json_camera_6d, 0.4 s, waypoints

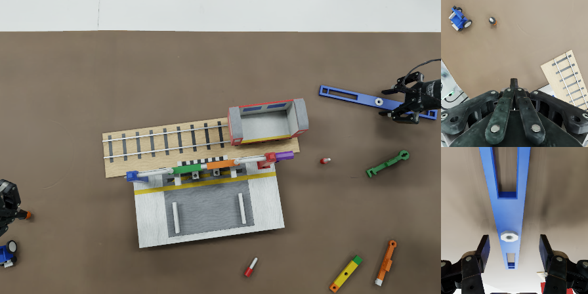R 475 -128 882, -50 3 87, -21 97 -15, 60. L -395 129 597, -1 15 99, 37 -92 15, 0. Camera 873, 1 -15 -99
{"right": {"position": [0.475, -0.128, 0.882], "rotation": [0.842, 0.257, 0.475, -0.210, 0.966, -0.151], "gripper": 0.060}, "left": {"position": [-0.395, 0.129, 0.597], "rotation": [-0.927, -0.372, 0.045, 0.375, -0.916, 0.146], "gripper": 0.000}}

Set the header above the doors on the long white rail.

{"right": {"position": [0.474, -0.134, 0.892], "rotation": [0.836, 0.259, 0.484, -0.214, 0.966, -0.147], "gripper": 0.060}, "left": {"position": [-0.395, 0.129, 0.596], "rotation": [-0.927, -0.373, 0.045, 0.375, -0.915, 0.147], "gripper": 0.000}}
